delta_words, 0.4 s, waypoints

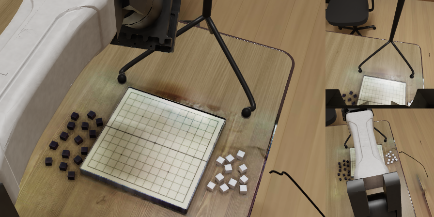R -18 472 466, 18 73 66, 97 -3 -23, 38. Camera 697, 0 80 60, 100 0 0

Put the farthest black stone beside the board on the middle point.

R left 76 down 111 away 24 tipnear 23 ccw 30 close 22
